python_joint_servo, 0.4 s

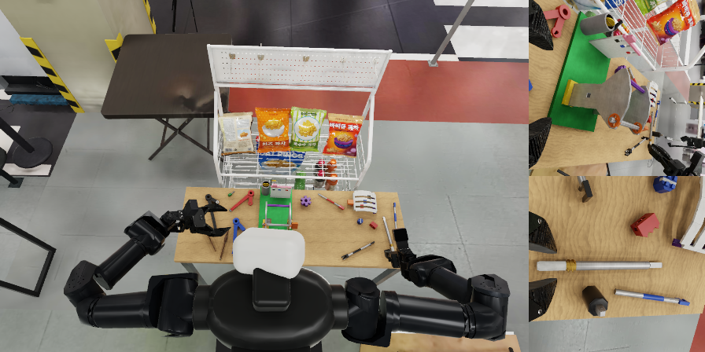R joints 130 -79 -79 -113 -81 11 -21, 294 -547 18, 49 -19 -85, 7 -97 25, 30. L joints -4 72 -31 -112 43 4 -40, 384 152 147, 24 -85 -47, -96 -28 0, 80. Camera -112 20 1347, 50 -1 -86, 0 -100 1
right.servo_j([2.274, -1.373, -1.376, -1.973, -1.409, 0.198, -0.362])
right.gripper.move(0.030)
left.servo_j([-0.072, 1.265, -0.532, -1.958, 0.759, 0.077, -0.694])
left.gripper.move(0.080)

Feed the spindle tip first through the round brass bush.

right.servo_j([2.276, -1.377, -1.371, -1.966, -1.407, 0.190, -0.363])
right.gripper.move(0.000)
